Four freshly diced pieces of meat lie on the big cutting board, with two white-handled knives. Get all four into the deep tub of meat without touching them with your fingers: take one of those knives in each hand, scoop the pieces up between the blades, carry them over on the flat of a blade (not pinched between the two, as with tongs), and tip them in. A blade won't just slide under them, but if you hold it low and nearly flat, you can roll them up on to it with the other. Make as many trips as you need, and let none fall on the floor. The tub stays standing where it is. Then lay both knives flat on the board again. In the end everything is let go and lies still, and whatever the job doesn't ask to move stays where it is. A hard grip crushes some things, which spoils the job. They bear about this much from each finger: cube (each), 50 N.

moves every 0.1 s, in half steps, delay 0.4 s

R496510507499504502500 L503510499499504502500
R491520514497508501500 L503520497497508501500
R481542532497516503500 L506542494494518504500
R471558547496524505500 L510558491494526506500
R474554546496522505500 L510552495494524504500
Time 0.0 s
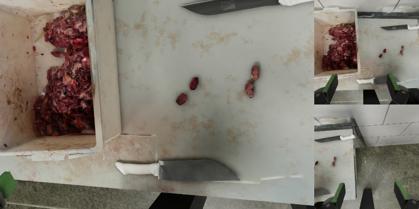C607 R577577227500588548600501499090e563533077 L419580221502588547600497502091e437535073

R475560551494524504500 L512556496496528505500
R476564553496528505500 L513558498496530507500
R474570559496532507500 L516566497496534507500
R480556548496524505500 L513550500498526506500
R479558550494524504500 L513552500498528506500
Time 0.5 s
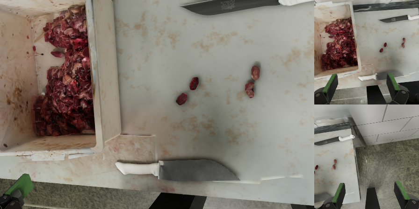C607 R572586232503589545599502489090e561527083 L420589219504591541600499491091e435534074

R478560554496528507500 L513556500497530508500
R473564561496532507500 L513566498496534507500
R478548552496524505500 L513552500498526506500
R477552556496524507500 L513554500498528506500
R475554561496526507500 L513558498497530508500
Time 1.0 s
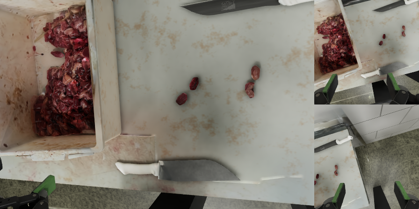C607 R567598239507591541597504474090e558519095 L422600217508593536597502475091e431532075

R469562566496530507500 L514566496496534507500
R475550557496524507500 L513552500496526505500
R473554561496524507473 L513554500496526505473
R475556563496526507473 L513558500496530505473
R473564569496530505475 L513568498496534507476
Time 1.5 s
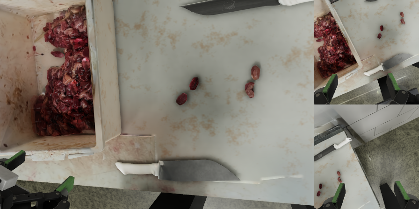C607 R563609246511592537591506459090e555512110 L424611215510595530591504458091e427530078

R478552558496524505486 L511554499496526505486
R475556561496524505500 L511558498496528505500
R472558564496526507500 L512560496496530507500
R468566569496528507500 L513570492496534507500e341522539
R473552561498522506500 L518554496497526503500e351528530
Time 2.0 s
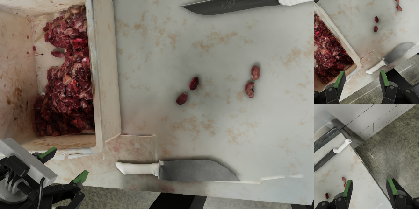C607 R558621254513594532584507445063e553508128 L426622213511596524583504444064e422526083

R470556564497522508500 L525556494497524501500e344544532
R469560566497526508500 L527560488496526501500
R466568571495530509500 L523566480495528503500
R472556558495524509500 L518548483496520501500e411540527
R472560558493524508500 L520550479493520502500e417542527
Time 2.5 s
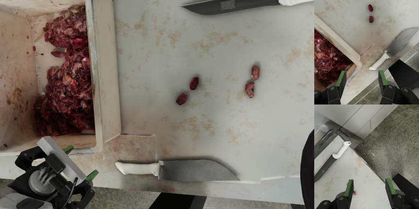C607 R553631261515595527575507434063e556508147 L425634211510598518571506430064e407526090

R473562561494526506500 L517554476492522504500
R470568564492530504500 L514564471492526506500
R474554552492524504500 L514550477492520504500e447524537
R473560554492526504500 L512556477492520504500
R476564559493528502500 L510562478492524506500
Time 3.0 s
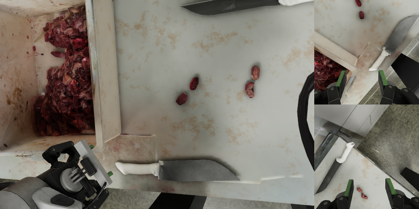C607 R548642270514596523564509424063e564512165 L428645208510599513558505419064e389530098

R474570565493530502500 L507574473491528508500
R480558554494524500500 L506558481494524506500
R477562556494524500500 L504562482493526508500
R478566558494526500500 L499568483495528509500
R475570563494530500500 L496578480493532508500e506464633
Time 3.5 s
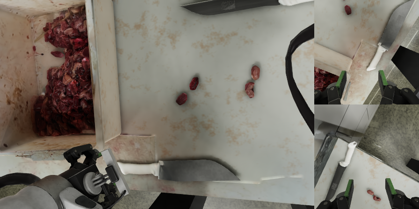C607 R542653278513598517551508414063e569520180 L430656202509599506545501411064e382532106

R482556553496524499500 L494562487495526509500e503474609
R480562554496522499500 L489564488495524509500
R481568555496524499500 L487568489497524508500
R480574559494526498500 L487578483497524508500
R483560549494522498500 L491560490498516506500
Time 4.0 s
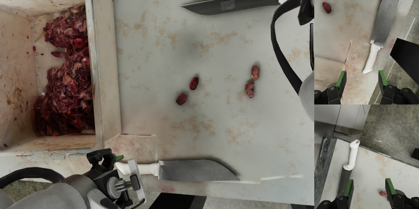C607 R537664285512599512539506408063e569529192 L432667197507600500532498405064e381528121

R482566549494522498500 L492560491498514506500
R482570549494524500500 L492562491499514504500
R480574548494524500500 L492570485499516504500
R482564540496520501500 L498560489497512501500
R485558537496518499500 L503554492497508501500
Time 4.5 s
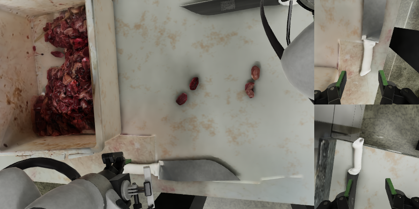C607 R532677292511599507526504404063e567541203 L430681191502600495516495401064e377529139

R489550532496516499500 L503546497498506499500
R490542530496516499500 L503542499499504502500
R491536527496514499500 L503538499499504502500
R494530523497512497500 L502532501
R496522520497510497500 L503528503
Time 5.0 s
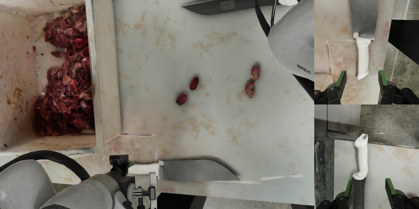C607 R529688297510599504517503401063e564552210 L428689187499600494508494401064e372535145

R496516518497510497500 L503522505499502502500e489522526
R497514516497510497500 L501520504e493518527
R499514515497510497500 L500518506
R499516515497510497500 L500516506
R500514513497508497500 L502514507
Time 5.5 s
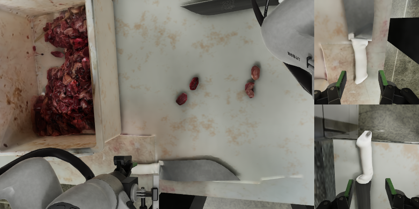C607 R527695301509600503511502401063e562560213 L428694185499600493505493400064e368541147

R501510511497506497500 L502512507
R501504509497506495500 L502512507
R503500505497506495500 L504510508
R503498505497506495500 L504510508
R503496503497504497500 L504508506
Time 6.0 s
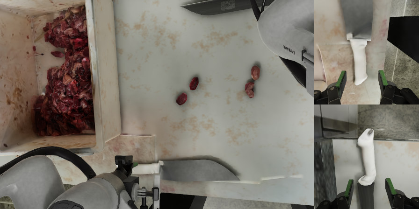C607 R527697302508600502509501400063e562563214 L427695185498600492504492400064e368542149

R503496505 L503506503
R501498503 L499504502
hold
hold
hold
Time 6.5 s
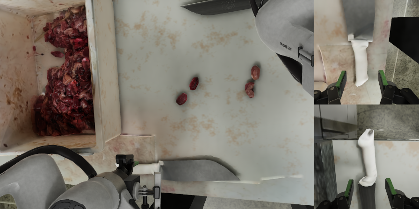C607 R527697303510600501507500400063e560564215 L428697186498600493504493400064e367543150

hold
hold
hold
hold
R500512500 L501512498
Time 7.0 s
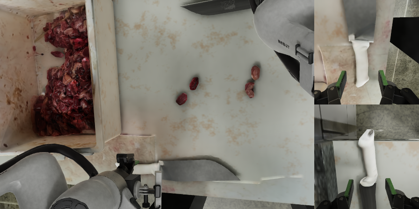C607 R527698303510599500506500400063e560564215 L428697186498600493505493400064e367544150

R500526500 L501526498
R500542500 L503542497
R499550504 L508550501
R496548507 L511550504
R492542510 L513544504
R492530512506498502500 L513532506
R494524513506498502500 L511526506
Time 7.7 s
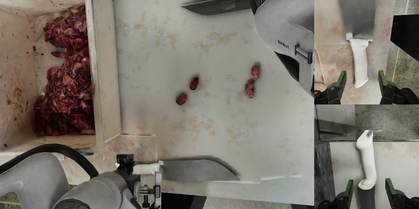C607 R528701302510599499506498400063e560566215 L426700185497600493504493400064e365547151

R496520513506498502500 L506524506
R496520513506498502500 L504522506
R494520513506498502500 L504522506
R494520511506498502500 L505522504
R494518511505498504500 L505520504
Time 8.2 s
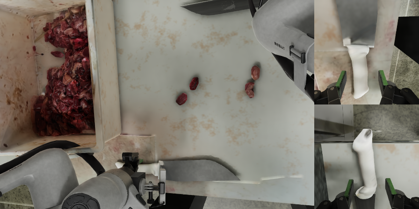C607 R527707301511599498506497400063e558571217 L428707185498600493504493400064e361555153

R494514511505498504500 L505514504
R496510511505498504500 L504508506
R496506511506498502500 L503504505
R496504511506498502500 L503504505
R495504509506498502500 L501502503
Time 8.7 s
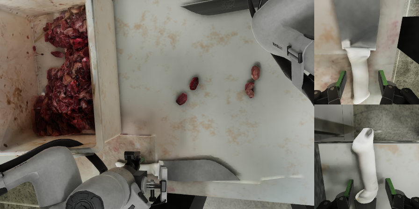C607 R527710301511599498506497400063e558573217 L428710185498600493504493400064e360559154

R495504509505498504500
R496504505
R499504502
hold
hold
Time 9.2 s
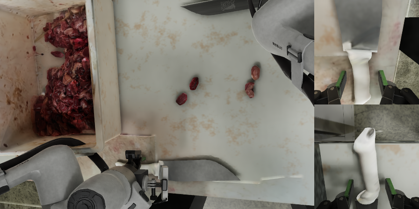C607 R527710303511599499506499400063e558574217 L428711185498600493504493400064e360560155

hold
hold
hold
hold
hold
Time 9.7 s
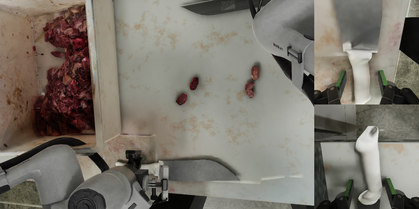C607 R527711303510600501507500400063e558574217 L428711185498600493504493400064e360560155

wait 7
R498496499
R498496499
R498496499
R498494499
R498492499
R498494499500500500460 L500500500500500500460
R499496497500500500460 L500500500500500500460
R499498497500500500460 L500500500500500500460
R499498497500500500460 L500500500500500500460
R499500497500500500460 L500500500500500500460
R500500500500500500460 L500500500500500500460
R500500500500500500460 L500500500500500500460
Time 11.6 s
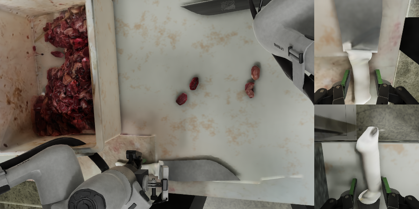C607 R527710303510600501507500400046e558574217 L428711185498600493504493400046e360560155

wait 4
R500496500 L500496500
R500492500 L500492500
R500470500 L502470501
R500448500502498501490 L502448501500498500490
R501442498505486504490 L510442501501486503490
R501442492510476508490 L515442499501474504490
R503456484513466511490 L520454496502462507490
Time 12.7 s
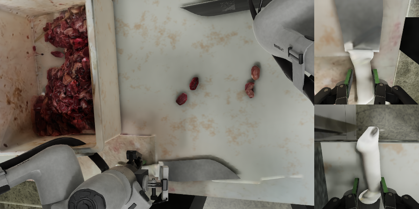C607 R527710303510600501507500400042e558572217 L428711186498600493504493400042e360559154

R505470479516458514490 L525466494501454509490
R505478474516454514490 L530476493501450511490
R505480474518454515490 L534482494501448511490
R501480477518454515490 L537486498501448509490
R501478479518452515490 L540488499501448509490
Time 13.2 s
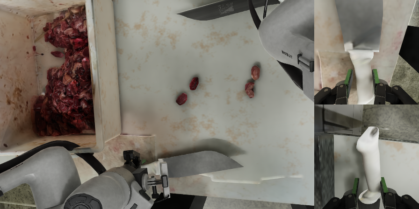C607 R526702303504600509522508403042e562565215 L431704188498600496521496402042e361557152

R499476483518452515490 L542490501501448509490
R499476485520452515490 L546490503502448507490
R500476487520452515490 L546490501502448507490
R500478487521454513490 L546490501501448509490e499536540
R494482492521454513490 L558490505501448509490e504544558
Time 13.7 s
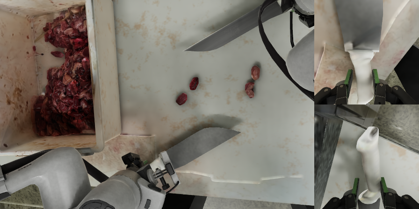C607 R525701299489598519548522415042e571560213 L435702188493600497553501415042e360559154

R489486496520454515490 L570490511501448509490
R482492502518458515490 L587492519501452509490
R480498508518462516490 L599496527500456506490
R482504511516466514490 L600498529500462506490
R481506513516468514490 L604500531498464506490
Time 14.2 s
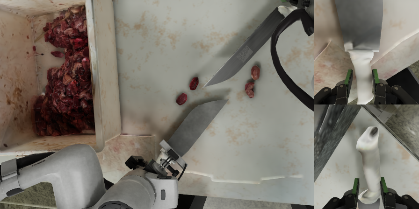C607 R525697295473593525569536437042e582560211 L442701190490599497578506438042e359567159

R480506514516470516490 L604500531498464506490
R482506517516472516490 L600500529498466506490
R484506516516470516490 L602498528498464506490
R487508515515470513490 L602498528498464506490
R489510515513472513490 L599498525498464506490e583534598
